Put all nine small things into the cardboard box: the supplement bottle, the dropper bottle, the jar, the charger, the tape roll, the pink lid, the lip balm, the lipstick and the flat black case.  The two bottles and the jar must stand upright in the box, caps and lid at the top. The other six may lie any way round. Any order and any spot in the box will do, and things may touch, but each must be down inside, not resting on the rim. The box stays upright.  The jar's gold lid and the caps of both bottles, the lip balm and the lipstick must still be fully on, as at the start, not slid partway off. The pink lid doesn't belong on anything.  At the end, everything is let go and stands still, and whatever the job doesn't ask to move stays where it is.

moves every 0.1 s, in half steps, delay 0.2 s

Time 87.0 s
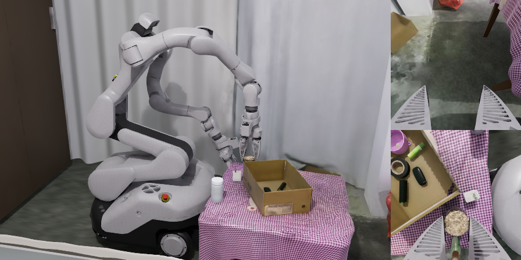C521 R572706681501600500408501539054e513568656 L570767765549586489476502403119e457663803 E500536

R502470500
R502470500
R501468498
R501470498
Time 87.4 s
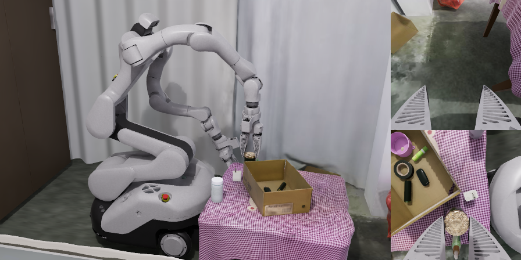C521 R572701680501600500408501539054e512564656 L570767765549586489476502403119e457663803 E500536

R501470498
R506474492
R511476487
R518476481
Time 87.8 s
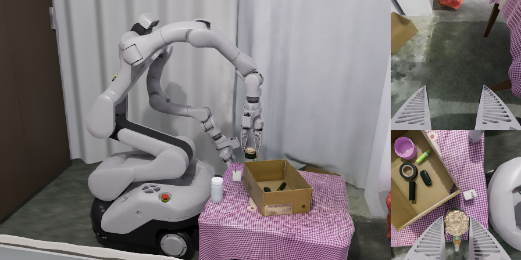C521 R573695680501600501408500540054e511561656 L570767765549586489476502403119e457663803 E500536

R519476477
R519478477
R520478481
R520476481
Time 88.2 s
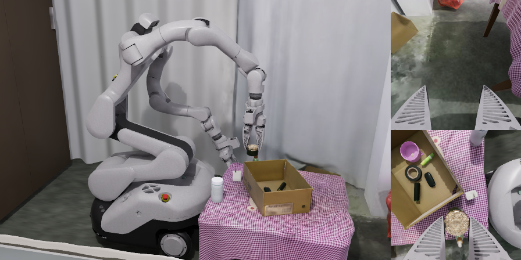C521 R575691678500600501408500540054e511559656 L570767765549586489476502403119e457663803 E500536

R516480482
R520488479
R523494476
R523500474
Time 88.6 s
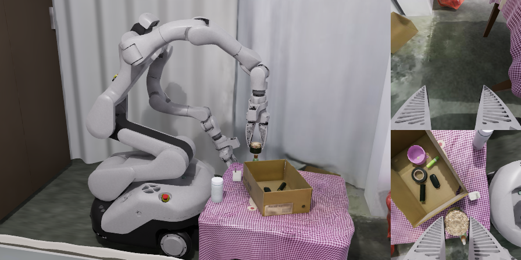C521 R578686676500600501408500540054e511559656 L570767765549586489476502403119e457663803 E500536

R521502475
R521502475
R521502477
R519502477
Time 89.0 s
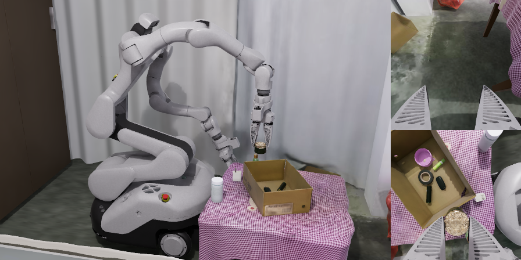C521 R582685672501600501408500540054e511561655 L570767765549586489476502403119e457663803 E500536

R519502477
R519506475498490500500e502526491
R519510475497484497500e499520486
R518512479501484496500
